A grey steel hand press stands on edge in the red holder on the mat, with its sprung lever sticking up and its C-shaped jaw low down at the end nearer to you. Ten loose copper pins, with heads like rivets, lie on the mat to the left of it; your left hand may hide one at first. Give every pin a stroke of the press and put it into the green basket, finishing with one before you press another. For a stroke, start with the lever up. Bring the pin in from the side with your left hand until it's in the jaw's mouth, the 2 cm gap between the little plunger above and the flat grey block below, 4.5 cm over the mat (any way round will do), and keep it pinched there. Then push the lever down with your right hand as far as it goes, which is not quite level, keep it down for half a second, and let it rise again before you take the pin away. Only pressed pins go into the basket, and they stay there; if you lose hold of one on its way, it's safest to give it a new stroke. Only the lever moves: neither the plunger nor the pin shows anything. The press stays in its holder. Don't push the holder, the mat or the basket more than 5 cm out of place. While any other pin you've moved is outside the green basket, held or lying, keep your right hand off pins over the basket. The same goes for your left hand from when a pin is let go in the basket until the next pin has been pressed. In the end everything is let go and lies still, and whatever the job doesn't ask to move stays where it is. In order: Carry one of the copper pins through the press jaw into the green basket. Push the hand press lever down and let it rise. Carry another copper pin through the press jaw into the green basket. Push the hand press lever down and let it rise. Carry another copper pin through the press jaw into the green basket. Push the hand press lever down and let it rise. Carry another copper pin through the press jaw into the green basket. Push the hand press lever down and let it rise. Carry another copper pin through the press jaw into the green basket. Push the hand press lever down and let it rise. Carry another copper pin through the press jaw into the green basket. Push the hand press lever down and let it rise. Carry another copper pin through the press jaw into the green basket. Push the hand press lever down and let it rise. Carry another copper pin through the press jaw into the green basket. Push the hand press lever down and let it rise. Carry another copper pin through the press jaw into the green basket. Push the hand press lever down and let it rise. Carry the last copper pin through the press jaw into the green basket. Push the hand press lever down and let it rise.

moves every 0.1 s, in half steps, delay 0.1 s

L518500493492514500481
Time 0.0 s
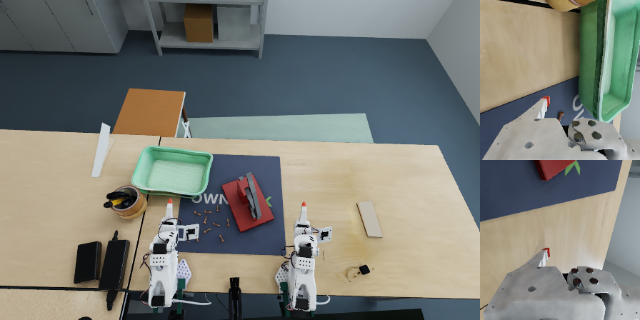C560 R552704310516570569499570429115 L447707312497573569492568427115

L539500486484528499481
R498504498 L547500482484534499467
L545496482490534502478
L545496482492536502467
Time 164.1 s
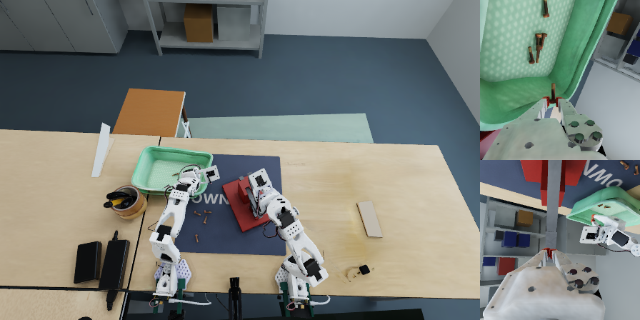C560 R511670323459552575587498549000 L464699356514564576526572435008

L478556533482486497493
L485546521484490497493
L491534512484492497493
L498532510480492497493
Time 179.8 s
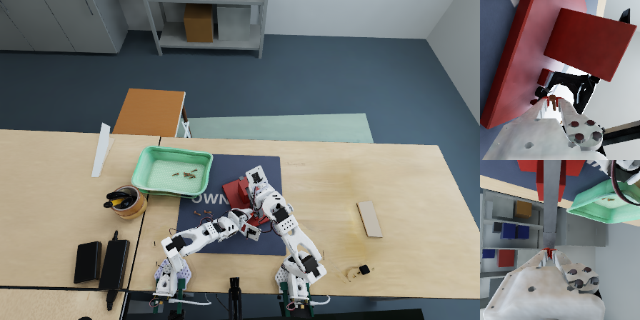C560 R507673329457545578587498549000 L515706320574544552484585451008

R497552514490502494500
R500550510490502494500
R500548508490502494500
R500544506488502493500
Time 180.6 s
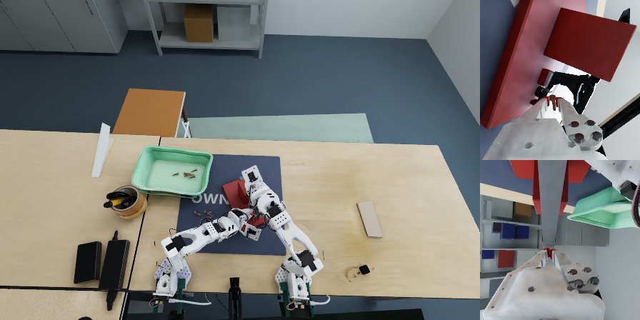C560 R505681333456544579587498549000 L515706320574544552484585451008

R502536502488502493500
R504530500488502493500
R504526498490502494500
R504526498490502494500
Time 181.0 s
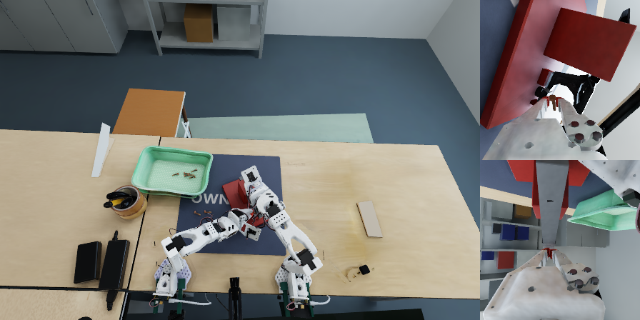C560 R505682334457545578587498549000 L515706320574544552484585451008

R504526498490502494500
R504526498490502494500
R504520498492502496500
R502514500494500496500
R502508500
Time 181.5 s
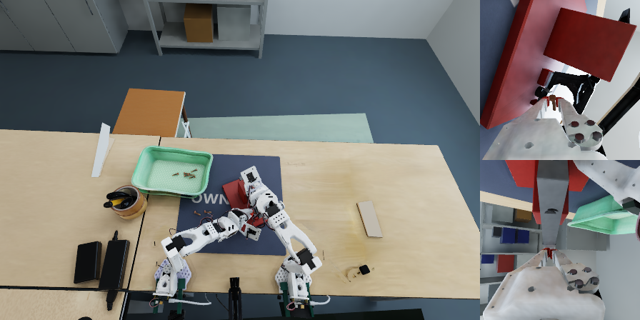C560 R505684334457547577587498549000 L515706320574544552484585451008

R502508500
R502506500
R502506500
R500504500
R500504500
R500504500
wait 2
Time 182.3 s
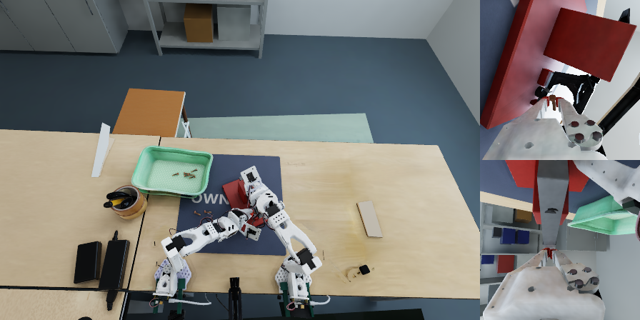C560 R505684334458547577587498549000 L515706320574544552484585451008

hold
R504474490
R509446478500500502500
R507444482506500504500
R507430476514498509500
R512414465516498511500
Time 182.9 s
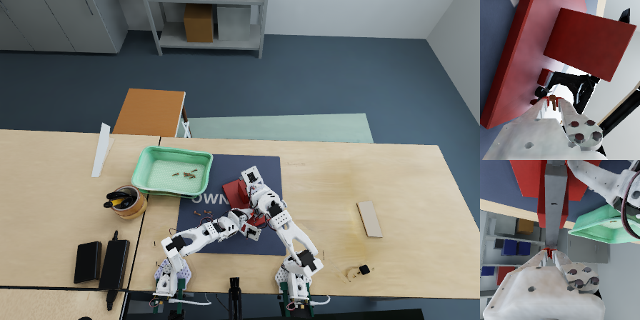C560 R507683330461557573587497549000 L515706320574544552484585451008

R508420468516496511500
R503432472516496511500
R505436472516496511500
R503446482518498511500
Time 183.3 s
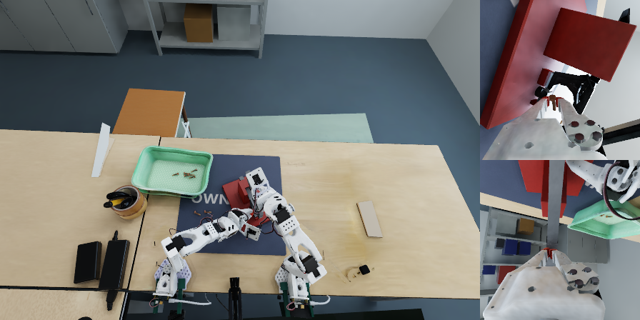C560 R510675325462557572587497549000 L515706320574544552484585451008

R498460492516498511500
R498464496516498509500 L478498497500496502494
R496466496516498509500 L456496494500494504494
R496466496516498511500 L436496499495488512494
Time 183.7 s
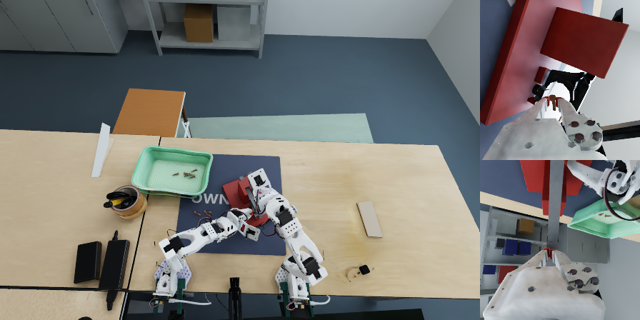C560 R511674323462558572587497549000 L513704319574543553485586452008

R496466496516498511500 L430492507493484518494
R498472496514498509500 L440490507495486516494
R498480498510498506500 L445486519497482514494
R498490500 L442480531495478514494
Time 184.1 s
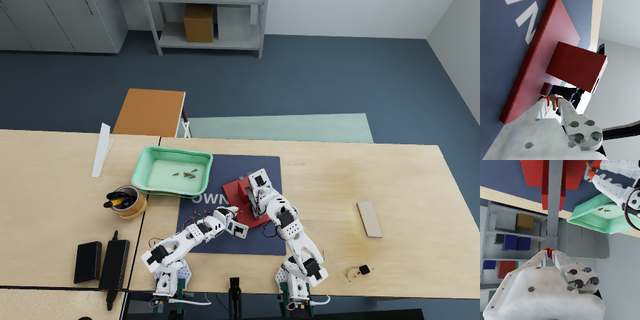C560 R511672323460554574587497549000 L500702321563551558481583447008

R498494500 L444476533498476510494
R500496498 L446476535498476508494
L442484537495476512494
L450484536496478510494
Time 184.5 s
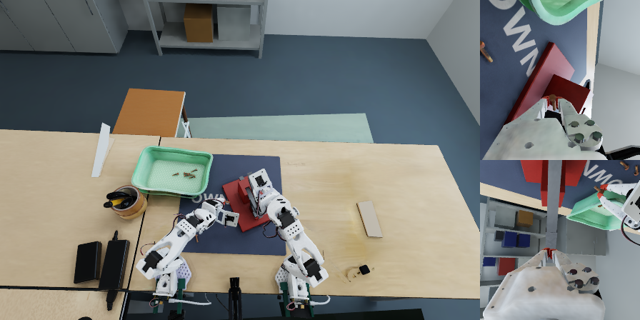C560 R511670323459552575587498549000 L488698328548558566484580442008

L448490536494478510494
L442496537491476512494
L446504533489478512494
L448506534490478510494
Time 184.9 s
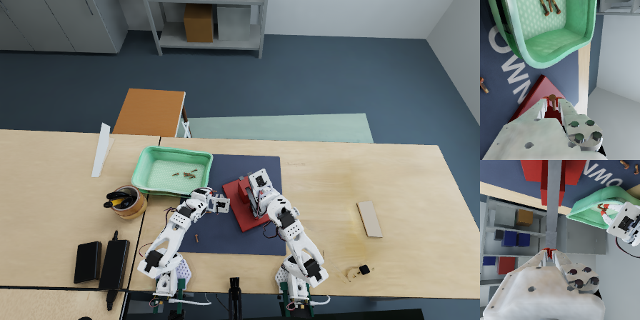C560 R511670323459552575587498549000 L478694335534562571488578438008

L440506537488476509494
L442506535488478509494
L442508535488478509494
L440512537486478509494
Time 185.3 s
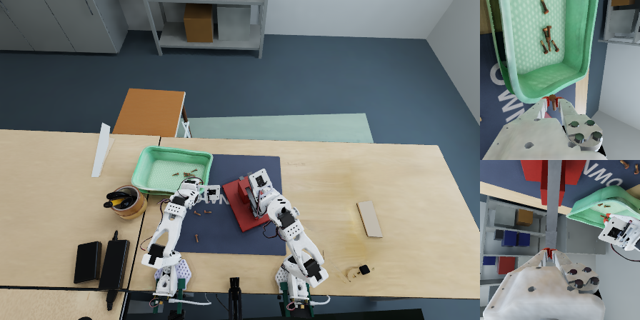C560 R511670323459551575587498549000 L465694343517568571495573432008

L438514539486478507494
L463512524492488504494
L465522522490490506494
L452532532486486505494
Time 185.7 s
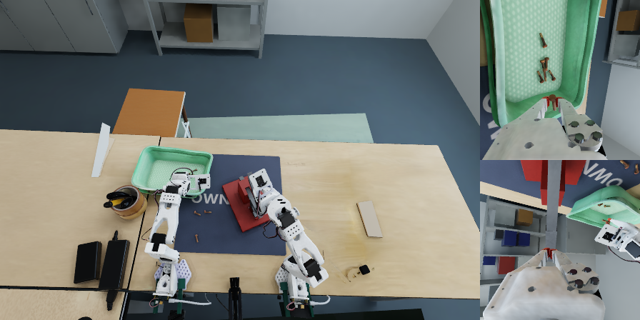C560 R511670323459551575587498549000 L456695349506572569500569428008

L442540537484484505494
L467526520490492504494
L477538517488496503494
L475558523484498505494
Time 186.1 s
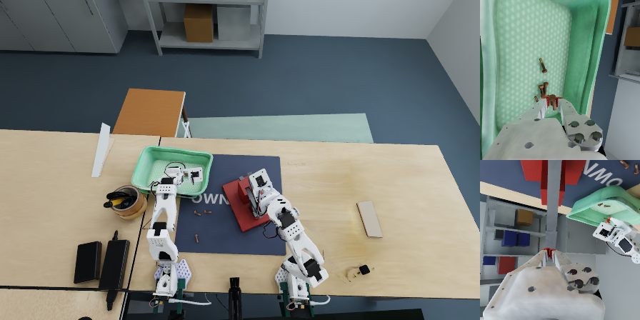C560 R511670323459551575587498549000 L447700355498577564504564423008

L473560519484496503494
L486546509484500503494
L494544508480506505494
L496534502484504503494
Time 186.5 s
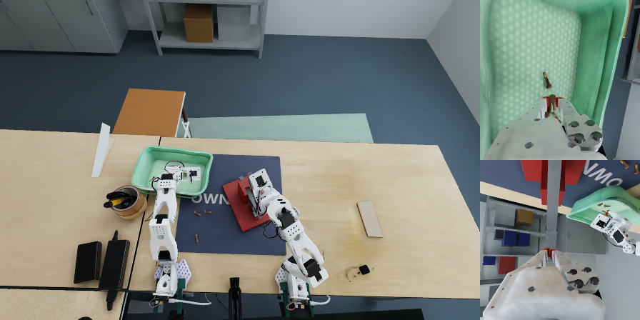C560 R511670323459551575587498549000 L444709359496583556501556417008

L496514500
L498506498498500500514
L496508498496500500514
L496508496496498500511
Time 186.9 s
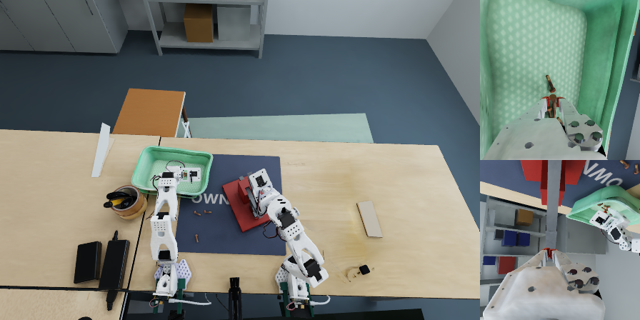C560 R511670323459551575587498549000 L444711360496584553500553415013

L496508496
L500510496
L500508498
L500506498
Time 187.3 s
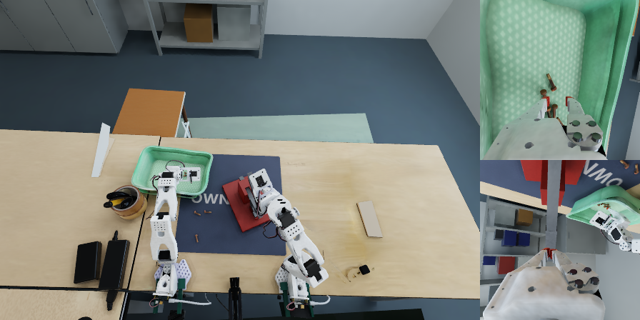C560 R511670323459551575587498549000 L443711360496584554500554416020

L500480494
L500460490502500500500
L500452494
L500456496506500500500
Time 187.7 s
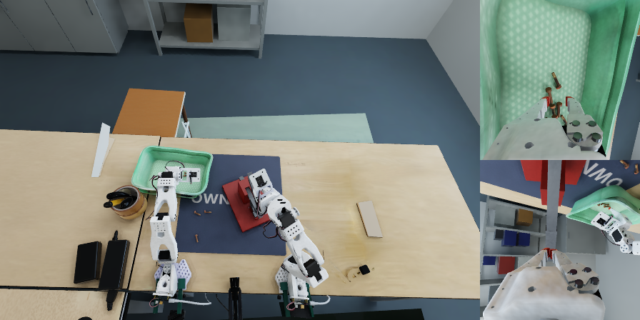C560 R511670323459551575587498549000 L443709357496586550500550414020

L500466494
L500464496
L500468498
L500472498
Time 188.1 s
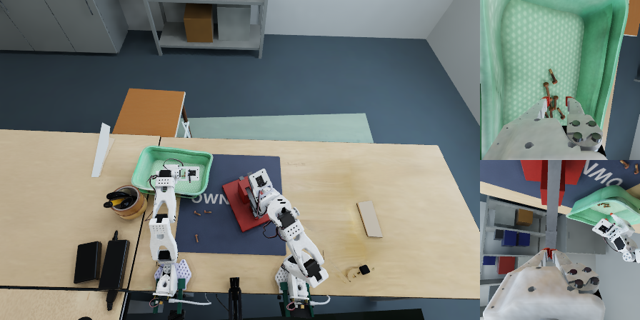C560 R511670323459551575587498549000 L444705356496586550500550413020

L500472498
L500474498
L502474498
L502478498
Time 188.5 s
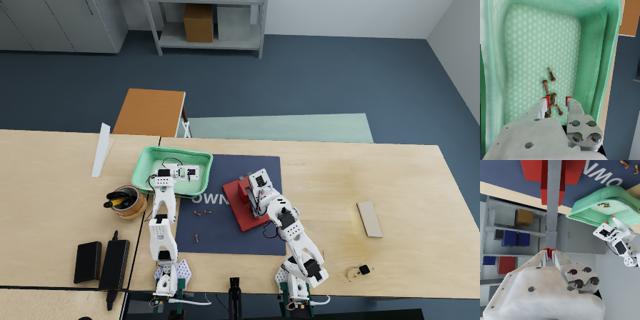C560 R511670323459551575587498549000 L444701355496586550500550413020

L500482500
L502486502
L502488502
L500492502
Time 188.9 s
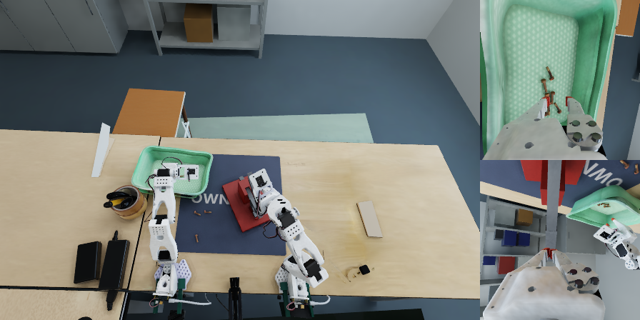C560 R511670323459551575587498549000 L444700355496586551500551414020

L500492502
L502492500
L502494500
L500494500
hold
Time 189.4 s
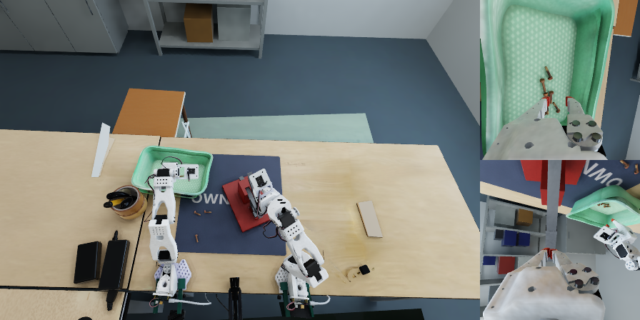C560 R511670323459551575587498549000 L444699355496585552500552414020

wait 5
L519486481498506500500
L538470462498512500500
L544472450496514498500
L547482446494514498500
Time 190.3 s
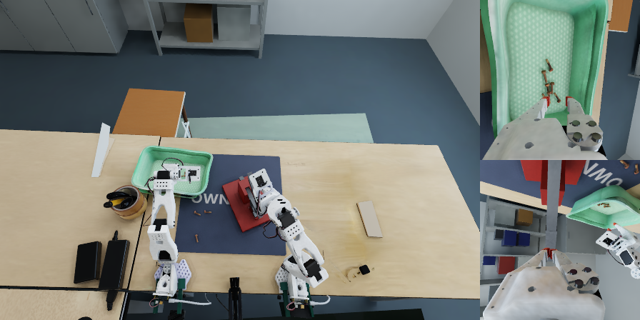C560 R511670323459551575587498549000 L447694350498585553496553415020

L545484446494514498500
L528492467496508498500
L528502467492508498500
L540510452486512497500
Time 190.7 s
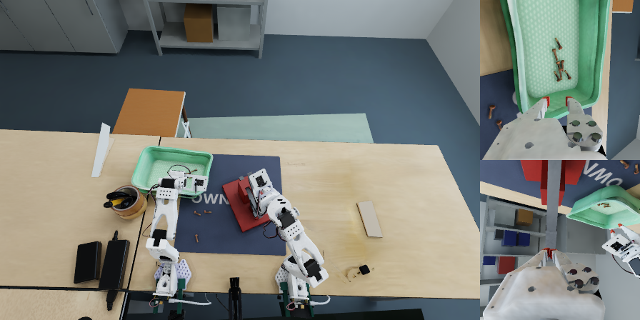C560 R511670323459551575587498549000 L455691342503586550488550415020

L545508444486514497500
L540522452484510497500
L540532458484508497500
L532538465482504497500
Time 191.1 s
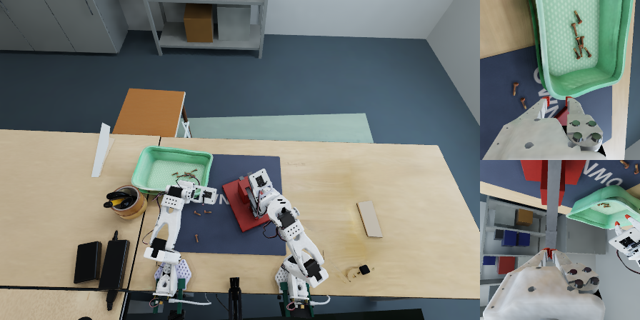C560 R511670323459551575587498549000 L462692333509590543481543412020

L523538475484500499500
L517538481484498501500
L515540483482496501500
L513538485480494503500
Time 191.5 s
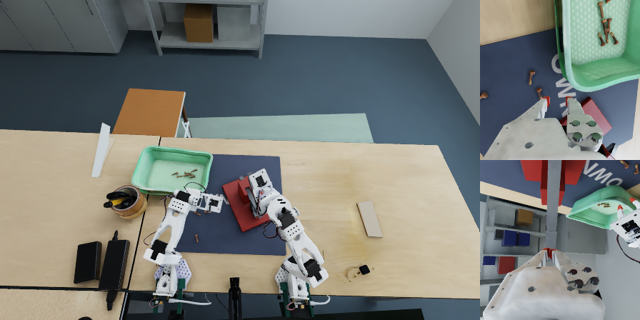C560 R511670323459551575587498549000 L468700326510595531480532407020

L513540487478494505500
L511536488480492505500
L510532490482492505500
L506532490482490505500
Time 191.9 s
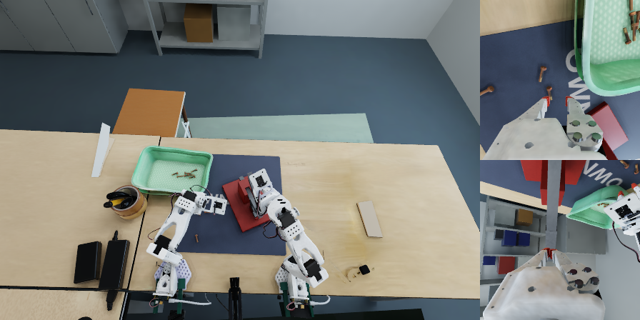C560 R511670323459551575587498549000 L470707324507598519484520403020

L505530488482490507500
L502530490480488507500
L502530494480486509500
L502520496488492505500
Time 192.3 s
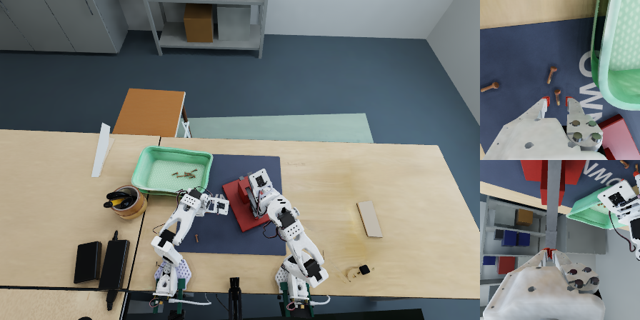C560 R511670323459551575587498549000 L470712322502600507491507401020

L502518500
L502520502
L502522500498498502500
L500518496
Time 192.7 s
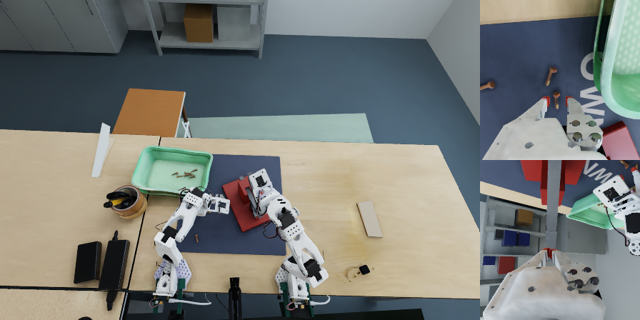C560 R511670323459551575587498549000 L471715323501600505493505400020

L500518496
L502522498
L500524496
L500518496
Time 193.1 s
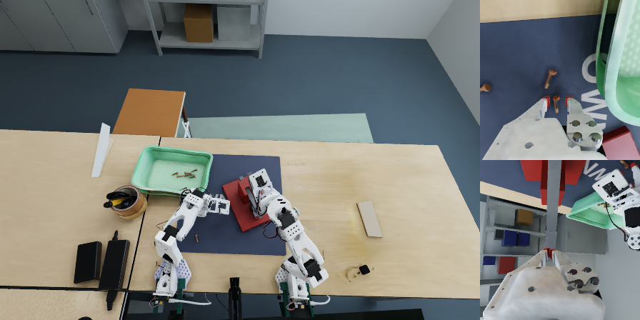C560 R511670323459551575587498549000 L471717323501600505493505400020

L500512496
L500508496
L500508496
L500508496
L500508496
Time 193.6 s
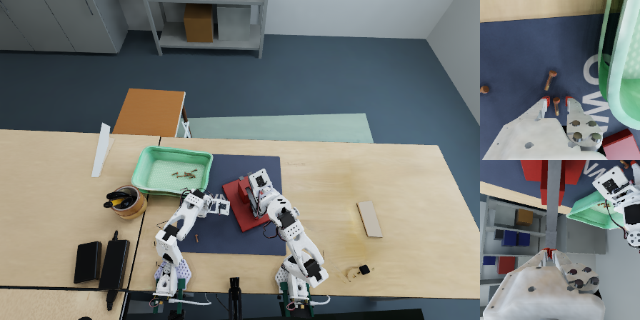C560 R511670323459551575587498549000 L471718323500600504493504400020

L500506498
L500504498498498500481
L500504498498498500481
L500504498498500500490
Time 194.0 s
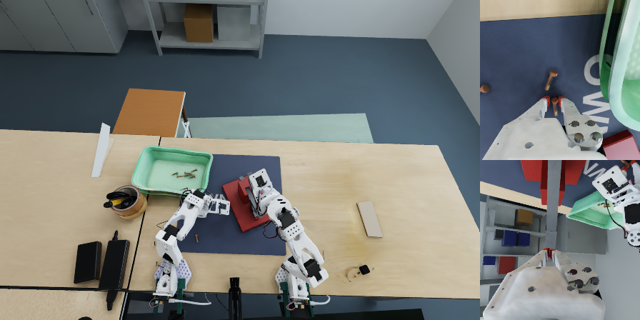C560 R511670323459551575587498549000 L471719323500600504494504400010

L500502500498500500492
L500502498498500500492
L500502498498500500492
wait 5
L502484496502504498492
L504468494506506496493
L526450493514518493493
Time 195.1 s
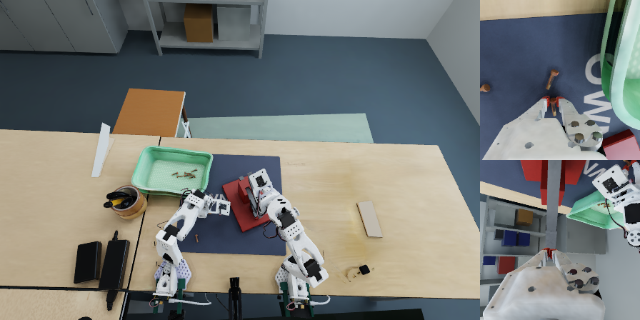C560 R511670323459551575587498549000 L471718322500600503493503400009

L546436496525528485493
L558446497529530481493
L560456497529530479493
L556466495529528479493
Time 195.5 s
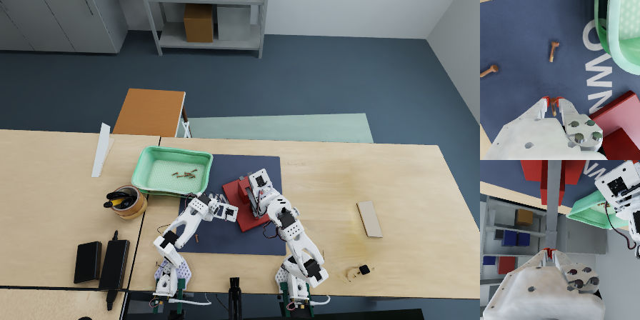C560 R511670323459551575587498549000 L480712319507599511478513403009

L550468494529526477493
L542474494527524479493
L538474494525522479493
L536476494525518477493
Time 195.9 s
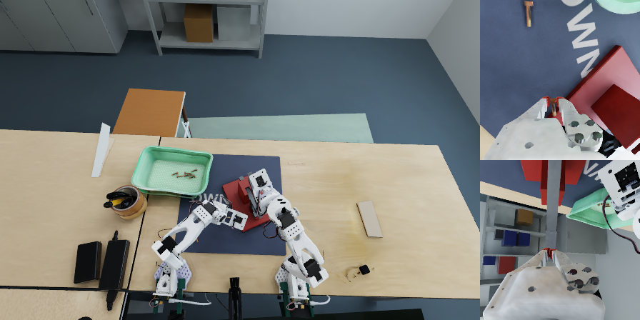C560 R511670323459551575587498549000 L490709317522595524464531412009

L536476496525516477493
L532476498523516477493
L530476497523514477493
L528476499523514475493
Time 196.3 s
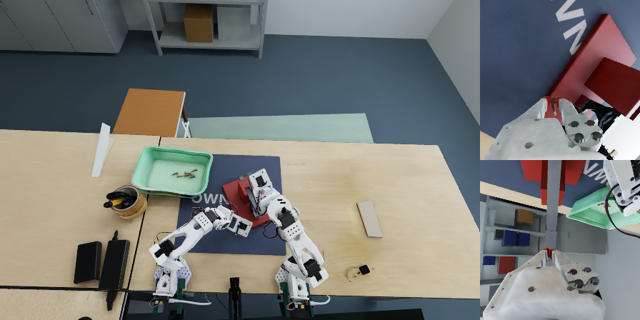C560 R511670323459551575587498549000 L498708316537587532460546421009

L526476499523512475493
L524480503523510477493
L524482507523510477493
L524484509523506477493
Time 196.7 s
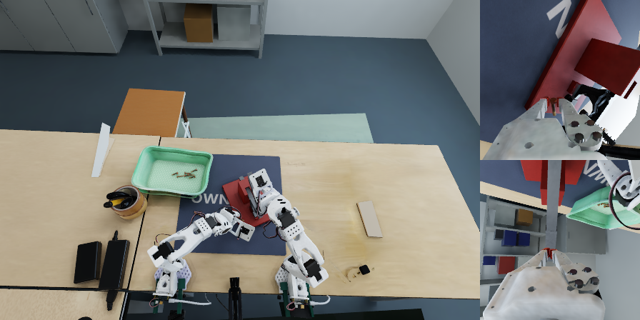C560 R511670323459551575587498549000 L503707316551576540461561431009

L522488511521506479493
L522490511521506479493
L522490511521504479493
L522488511521504479493
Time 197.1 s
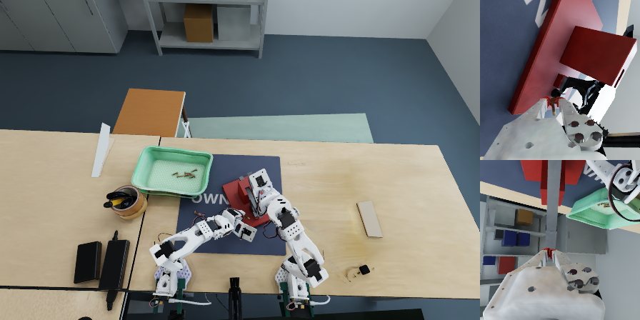C560 R511670323459551575587498549000 L508706318563562547469575441009

L520490511521504481493
L512490507515504489493
L508486508510502492493
L514482511513502489493
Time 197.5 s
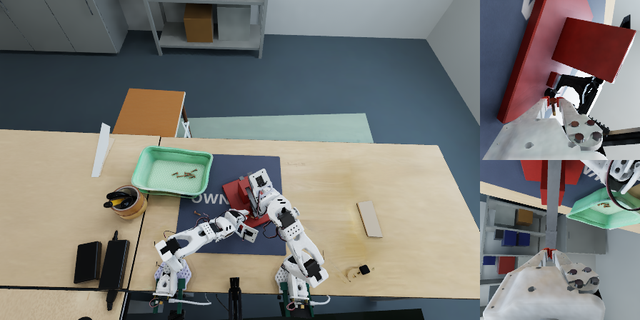C560 R511670323459551575587498549000 L511707319569553550474582448009

L516482511513502489493
L512480509510502490493
L512478509510502490493
L516480511512502491493
